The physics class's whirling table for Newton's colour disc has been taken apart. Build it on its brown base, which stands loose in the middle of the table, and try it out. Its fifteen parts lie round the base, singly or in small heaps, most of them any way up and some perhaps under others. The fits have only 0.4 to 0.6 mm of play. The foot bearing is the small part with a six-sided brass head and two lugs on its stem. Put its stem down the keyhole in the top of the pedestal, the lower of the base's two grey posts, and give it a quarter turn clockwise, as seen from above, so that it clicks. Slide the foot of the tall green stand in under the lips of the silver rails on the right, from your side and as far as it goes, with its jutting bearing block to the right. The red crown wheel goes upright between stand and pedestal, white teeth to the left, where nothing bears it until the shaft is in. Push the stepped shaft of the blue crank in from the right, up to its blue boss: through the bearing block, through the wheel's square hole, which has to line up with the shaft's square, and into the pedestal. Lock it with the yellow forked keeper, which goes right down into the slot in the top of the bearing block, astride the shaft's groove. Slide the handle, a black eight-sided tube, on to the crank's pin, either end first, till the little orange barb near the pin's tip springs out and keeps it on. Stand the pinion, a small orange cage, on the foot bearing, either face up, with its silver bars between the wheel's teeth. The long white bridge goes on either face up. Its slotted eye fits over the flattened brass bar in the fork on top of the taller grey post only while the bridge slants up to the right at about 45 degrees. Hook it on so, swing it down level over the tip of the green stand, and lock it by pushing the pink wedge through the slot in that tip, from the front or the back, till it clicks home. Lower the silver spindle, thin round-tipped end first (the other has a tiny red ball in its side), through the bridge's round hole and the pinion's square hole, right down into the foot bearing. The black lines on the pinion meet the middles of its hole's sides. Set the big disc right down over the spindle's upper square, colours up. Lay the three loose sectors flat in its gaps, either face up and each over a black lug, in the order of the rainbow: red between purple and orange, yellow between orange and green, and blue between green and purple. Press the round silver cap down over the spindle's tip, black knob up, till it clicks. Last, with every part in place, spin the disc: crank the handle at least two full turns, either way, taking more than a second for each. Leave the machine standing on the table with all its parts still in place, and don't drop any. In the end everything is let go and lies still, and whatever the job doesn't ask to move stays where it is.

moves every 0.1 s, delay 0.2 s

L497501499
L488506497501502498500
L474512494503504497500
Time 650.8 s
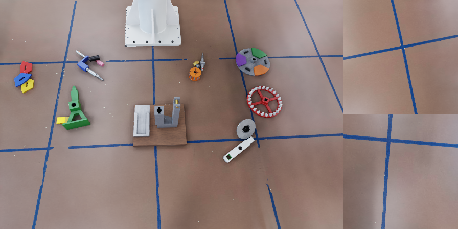C564 R284660344493600504401494488087 L698644364503599490401504515088

L456520490505507494500
L436529487506510493500
L416538488507513491500
L396546491507516490500
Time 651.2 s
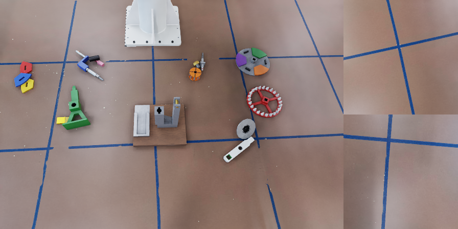C564 R284660344493600504401494488087 L691647362506600493402507519088

L378553498507518490500
L401542501505515492500
L390545510504516493500
L377548521503517494500
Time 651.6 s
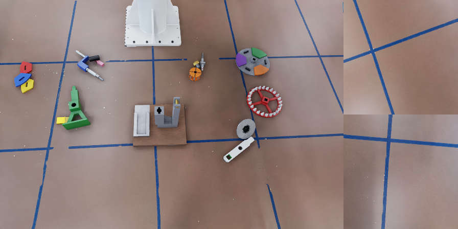C564 R284660344493600504401494488087 L666659360513599498406513532088

L400538520502514496500
L384542532502516497500
L371543545502518499500
L395534539501514500500
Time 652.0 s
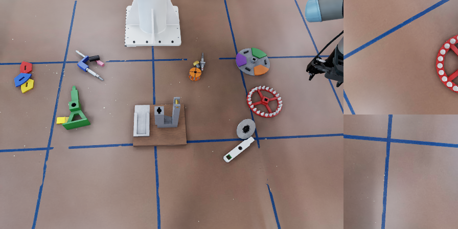C564 R284660344493600504401494488087 L637670365518598499413516546088

L381535554501516501500
L374533569501516503500
L399525558501513503500
L391523572501513505500
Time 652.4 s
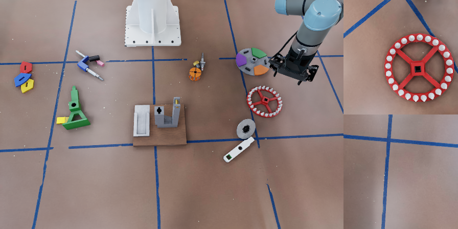C564 R284660344493600504401494488087 L612678375518598498419516556088

L389518583502513507500
L412513568502510506500
L410509578502510507500
L413505582502509508500
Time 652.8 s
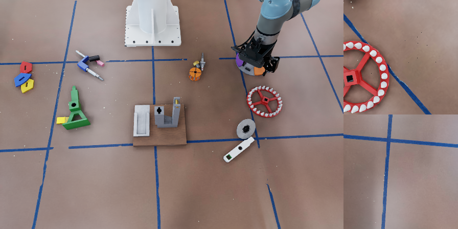C564 R284660344493600504401494488087 L585684392513599497425512565088

L414501587503509509500
L421498585503508509500
L435496574503506508500
L452495556502504506500
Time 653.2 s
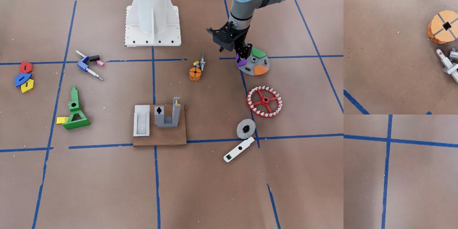C564 R284660344493600504401494488087 L565685411507600498429506571088

L469496537501503504500
L482497521501501503500
L491498511
L495499505
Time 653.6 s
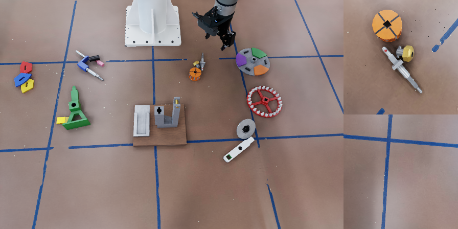C564 R284660344493600504401494488087 L554685424502600500432501573088

L497499502
L498499501
hold
hold
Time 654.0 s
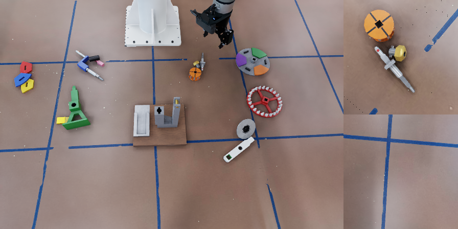C564 R284660344493600504401494488087 L553685425501600500432500573088

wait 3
L500501499500498499500
L498504498501492499500
L495508495503483498500
L491512492505473498500
L488514488506464497500
L485515485507457496500
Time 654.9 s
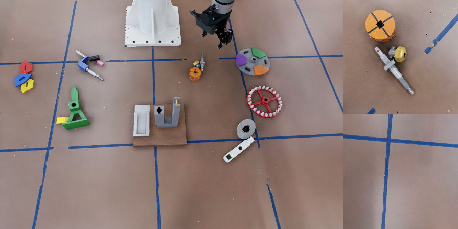C564 R284660344493600504401494488087 L552685425501600502426500567088

L483514483508454495500
L483513483508455495500
L484510484507460495500
L488508487505469496500
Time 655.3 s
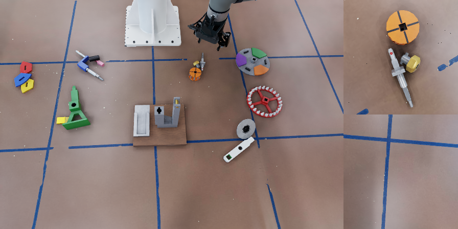C564 R284660344493600504401494488087 L548689421502600509407499537088

L492505490503479497500
L496503494502488498500
L498502496501494499500
L500501498500497499500
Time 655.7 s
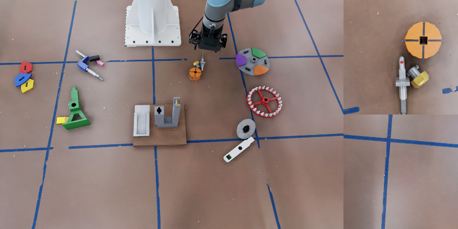C564 R284660344493600504401494488087 L545690419503599514401501513088

L500501498
hold
hold
hold
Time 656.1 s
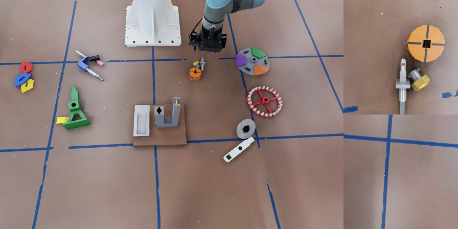C564 R284660344493600504401494488087 L545690418503599514401501510088

hold
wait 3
L500503501501500501460
L499507502501500501460
L499510502501500502460
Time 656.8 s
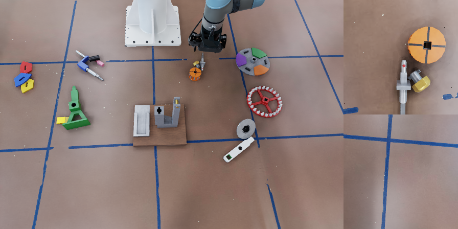C564 R284660344493600504401494488087 L545691418503599514401502510088

L499511502
L499511502500500502460
L499511502500500502460
L499510502500500502473
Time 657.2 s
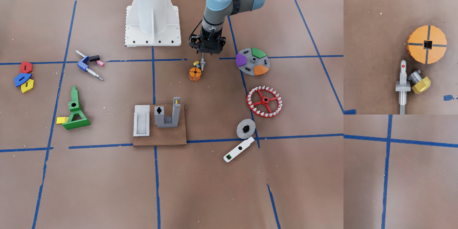C564 R284660344493600504401494488087 L545693418502599514401500510047

L499508502500500501473
L499507502500500501484
L499507502
L499507502
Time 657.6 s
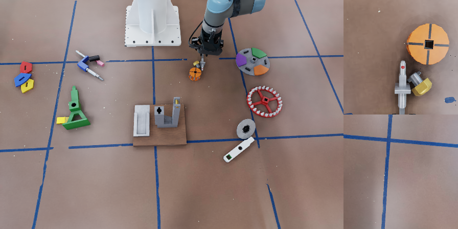C564 R284660344493600504401494488087 L544695418501599514401499511020

L500507502
L500506502
L500506502
L500505502
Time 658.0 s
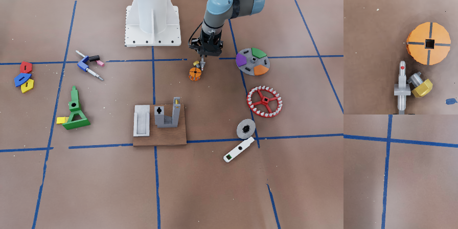C564 R284660344493600504401494488087 L544696418500599514401499511020

L500505502
L500505502
L500505502
L500505501
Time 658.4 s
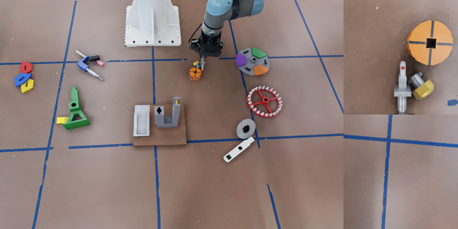C564 R284660344493600504401494488087 L544698418500599514401499511020

L500505501
L500504501
L499504502
L499504502
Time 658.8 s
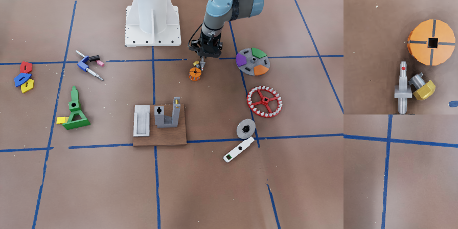C564 R284660344493600504401494488087 L545699418500599514401499511020

L499504502
L499503502
L499502501
L499501501
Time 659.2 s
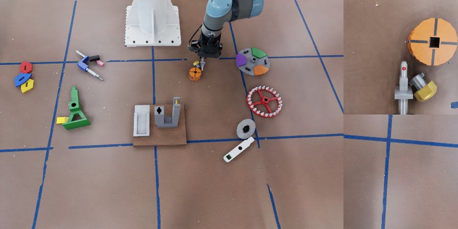C564 R284660344493600504401494488087 L545700419500599514401499511020

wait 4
L500501501
hold
L500502500
hold
hold
L500502500
hold
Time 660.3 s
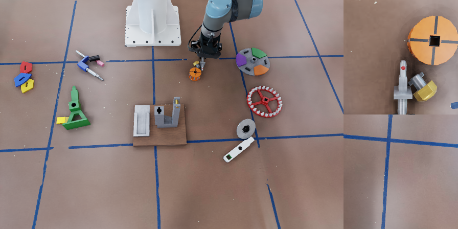C564 R284660344493600504401494488087 L544700419500599514401499511020

hold
L500501500
L500501500
L500502500
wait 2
L500501500
L500501500
L500502500
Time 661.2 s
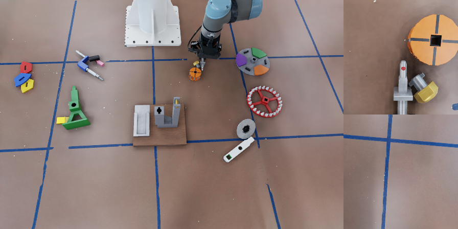C564 R284660344493600504401494488087 L544701419500599514401499511020

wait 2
L500502499
L500500500
hold
L501499500
L501498500
L501497500
L502496500
L501497500
L501497500
L501498500
hold
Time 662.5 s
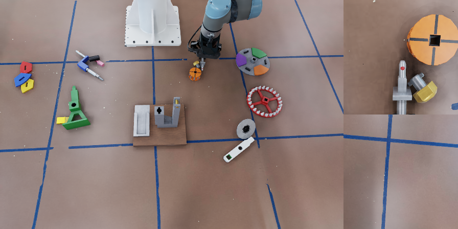C564 R284660344493600504401494488087 L544701419500599514401499511020

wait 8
L500499500
L500498499
L500498499
L500498499
L500499500500500500480
L500499500500500500480
L500499500500500500480
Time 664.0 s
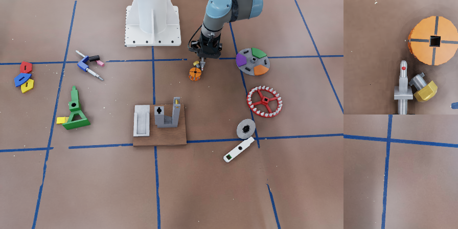C564 R284660344493600504401494488087 L544700419500599514401499511020

hold
L500500500500500500493
L500500500500500500493
L500500500500500500493
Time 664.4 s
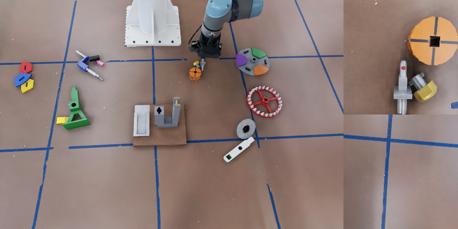C564 R284660344493600504401494488087 L544700419500599514401499511008

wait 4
L500497500
L500494500
L500488500
L500482500
L500472500
L500463500
L500469500
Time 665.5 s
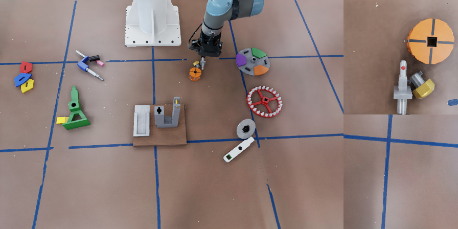C564 R284660344493600504401494488087 L544695419500599514401499511008

L500477500
L500487500
L500493500
L500497500
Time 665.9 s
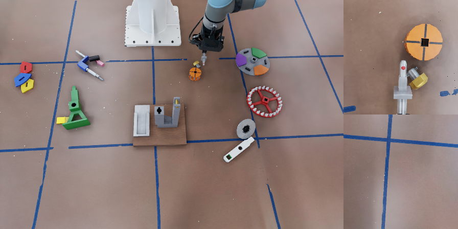C564 R284660344493600504401494488087 L544689419500599514401499511008

hold
hold
L500503500
L500503500
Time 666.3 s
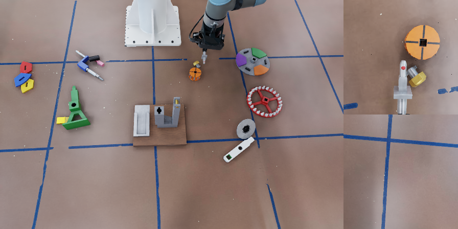C564 R284660344493600504401494488087 L544688419500599514401499511008

L500503500
L500502500
hold
hold
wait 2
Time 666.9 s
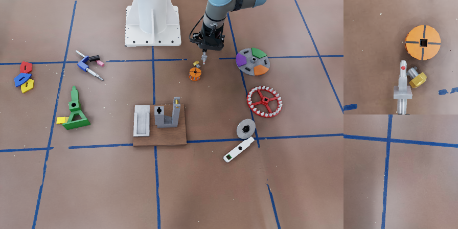C564 R284660344493600504401494488087 L544689419500599514401499510008

L504504488
L513512457500501499493
L528520415
L543522378500500498493
L538517394
L544511389
L539505408
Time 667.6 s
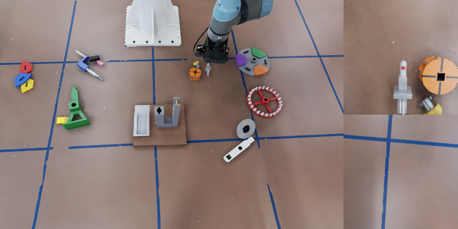C564 R284660344493600504401494488087 L552694399502599514401500511008

L529502432
L519500456
L511499475
L505499487
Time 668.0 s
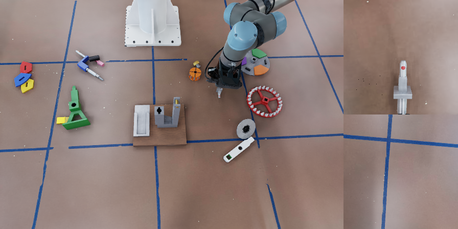C564 R284660344493600504401494488087 L560696379502599514401501511008

L502498493
L500499497
hold
hold
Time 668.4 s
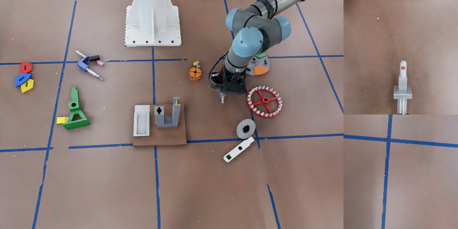C564 R284660344493600504401494488087 L562695375502599514401501511007

L499500502
L499500502
L499500502
L499500502
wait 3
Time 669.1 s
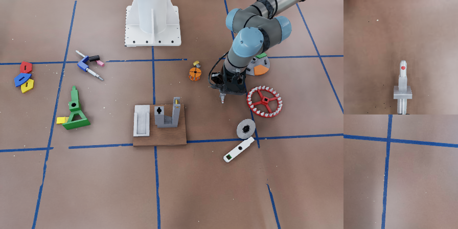C564 R284660344493600504401494488087 L561695375502599514401501511007

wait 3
L501501499
L501502499
L501503499
L501504499
L500504500
L500504500
L499504500
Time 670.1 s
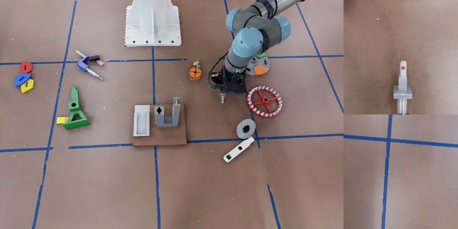C564 R284660344493600504401494488087 L562696376502599514401501511007

L499504500
L499504500
L499504500
L499504500
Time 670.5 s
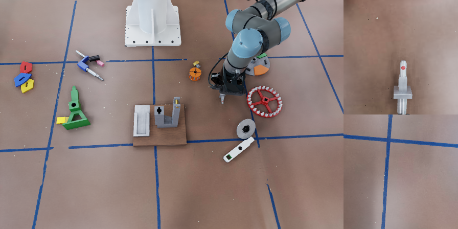C564 R284660344493600504401494488087 L562697376502599514401501511007

L499504500
L499504500
L499504500
L499504500
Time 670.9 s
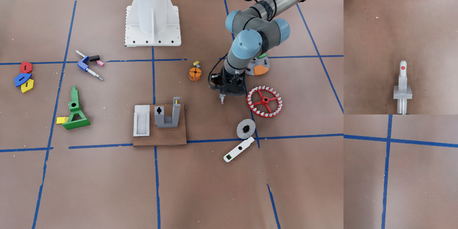C564 R284660344493600504401494488087 L562698376502599514401501511007

L499504499
L499504499
L499504499
L499503500
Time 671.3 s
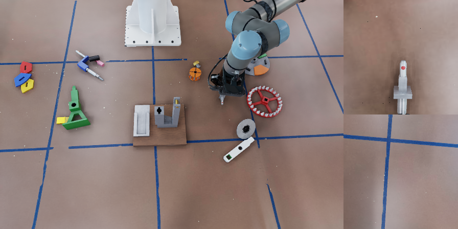C564 R284660344493600504401494488087 L562699376502599514401501511007

L499503500
L499504500
L499503500
L499502500
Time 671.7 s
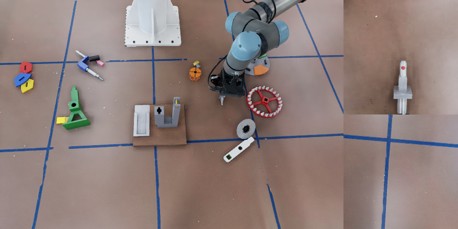C564 R284660344493600504401494488087 L562699376502599514401501511007

hold
hold
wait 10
L500500500500500501514
L500500500500500501511
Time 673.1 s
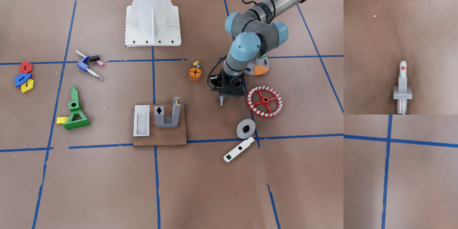C564 R284660344493600504401494488087 L561700376502599514401501511007

L500500500500500501511
L501500500500500500511
hold
hold
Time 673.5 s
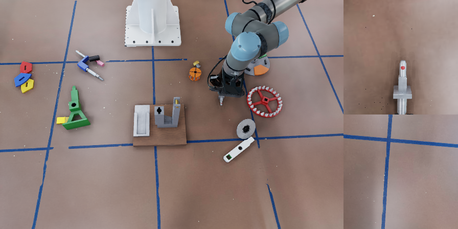C564 R284660344493600504401494488087 L561700376501599514401500511019

hold
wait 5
L499485499
L498470498
L499451498500500501540
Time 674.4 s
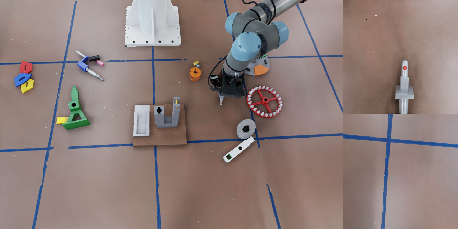C564 R284660344493600504401494488087 L562699375502599514401501511018

L499437499500500501540
L500447500500500501540
L501462501500500500540
L501478501500500500540
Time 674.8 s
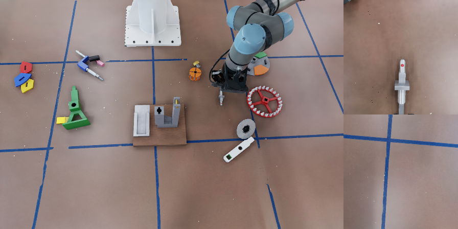C564 R284660344493600504401494488087 L561688375501599514401500511032

L501490501501499500540
L500495501501499500529
L500498501501500500529
L499499501500500500518
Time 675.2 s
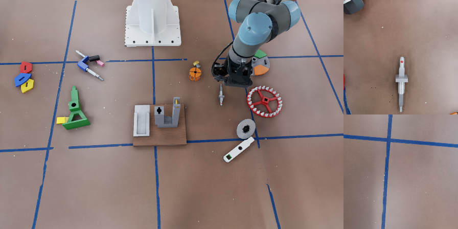C564 R284660344493600504401494488087 L562683375502599514401500510070

hold
hold
hold
hold
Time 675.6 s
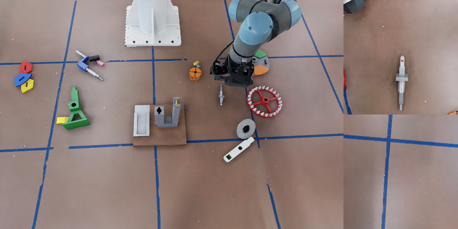C564 R284660344493600504401494488087 L561682375502599514401500510088

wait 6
L514498500
L544490500498500500500
L583477504495501500500
L618461510492502500500
L601465510493502500500
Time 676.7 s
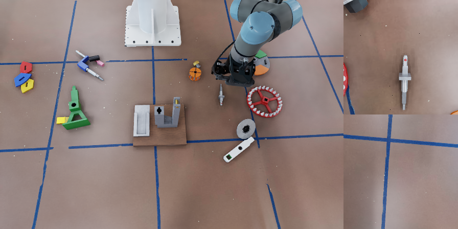C564 R284660344493600504401494488087 L567681375502599513401500511088

L609455518492502500500
L601452522492502499500
L585455522493502499500
L561466517494501499500
